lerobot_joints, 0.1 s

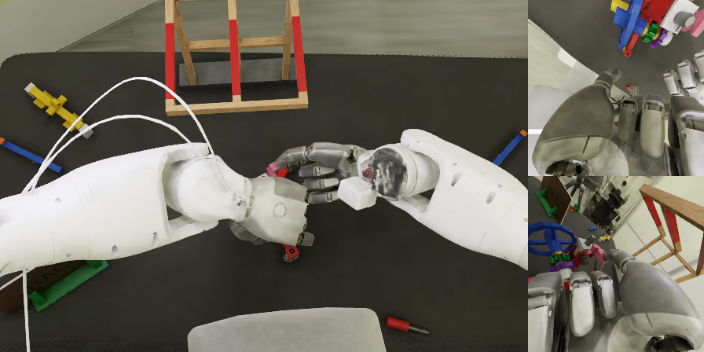R joints 92 -38 -19 87 34 -8 -32, 476 18 183, -3 100 -5, 2 5 100, 9, tips -44 -83 192, -42 -97 193, -28 -73 100, -8 -77 94, 10 -85 84. L joints 123 -35 -40 107 -111 -10 27, 356 11 191, 12 -10 -99, 9 -99 11, 33, tips -51 72 195, -49 113 193, -28 77 99, -7 79 94, 11 85 83. Camera 170 35 1015, 32 1 -95, 2 -100 0
{"right_j1.pos": 92.0, "right_j2.pos": -38.0, "right_j3.pos": -18.5, "right_j4.pos": 86.9, "right_j5.pos": 33.7, "right_j6.pos": -7.6, "right_j7.pos": -32.5, "right_grip.pos": 9, "right_thumb_x.pos": -43.9, "right_thumb_y.pos": -82.8, "right_thumb_z.pos": 191.9, "right_index_x.pos": -42.3, "right_index_y.pos": -97.1, "right_index_z.pos": 192.7, "right_middle_x.pos": -28.2, "right_middle_y.pos": -73.2, "right_middle_z.pos": 99.6, "right_ring_x.pos": -8.3, "right_ring_y.pos": -77.1, "right_ring_z.pos": 94.0, "right_little_x.pos": 10.1, "right_little_y.pos": -84.6, "right_little_z.pos": 84.0, "left_j1.pos": 122.7, "left_j2.pos": -35.0, "left_j3.pos": -40.3, "left_j4.pos": 107.3, "left_j5.pos": -111.1, "left_j6.pos": -10.2, "left_j7.pos": 27.0, "left_grip.pos": 34, "left_thumb_x.pos": -50.7, "left_thumb_y.pos": 71.7, "left_thumb_z.pos": 194.8, "left_index_x.pos": -48.7, "left_index_y.pos": 112.8, "left_index_z.pos": 193.0, "left_middle_x.pos": -28.2, "left_middle_y.pos": 76.6, "left_middle_z.pos": 99.0, "left_ring_x.pos": -7.4, "left_ring_y.pos": 79.0, "left_ring_z.pos": 93.8, "left_little_x.pos": 11.1, "left_little_y.pos": 85.4, "left_little_z.pos": 83.4}

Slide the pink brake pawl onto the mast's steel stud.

{"right_j1.pos": 92.2, "right_j2.pos": -37.7, "right_j3.pos": -18.9, "right_j4.pos": 86.6, "right_j5.pos": 33.6, "right_j6.pos": -8.1, "right_j7.pos": -33.0, "right_grip.pos": 0, "right_thumb_x.pos": -44.0, "right_thumb_y.pos": -82.7, "right_thumb_z.pos": 192.0, "right_index_x.pos": -42.5, "right_index_y.pos": -97.7, "right_index_z.pos": 193.0, "right_middle_x.pos": -28.3, "right_middle_y.pos": -73.3, "right_middle_z.pos": 99.5, "right_ring_x.pos": -8.3, "right_ring_y.pos": -77.1, "right_ring_z.pos": 94.0, "right_little_x.pos": 10.1, "right_little_y.pos": -84.6, "right_little_z.pos": 84.0, "left_j1.pos": 122.7, "left_j2.pos": -35.0, "left_j3.pos": -40.3, "left_j4.pos": 107.3, "left_j5.pos": -111.1, "left_j6.pos": -10.2, "left_j7.pos": 27.0, "left_grip.pos": 38, "left_thumb_x.pos": -50.3, "left_thumb_y.pos": 72.5, "left_thumb_z.pos": 194.6, "left_index_x.pos": -48.5, "left_index_y.pos": 112.1, "left_index_z.pos": 192.8, "left_middle_x.pos": -28.1, "left_middle_y.pos": 76.6, "left_middle_z.pos": 99.1, "left_ring_x.pos": -7.5, "left_ring_y.pos": 79.1, "left_ring_z.pos": 93.8, "left_little_x.pos": 11.1, "left_little_y.pos": 85.4, "left_little_z.pos": 83.4}
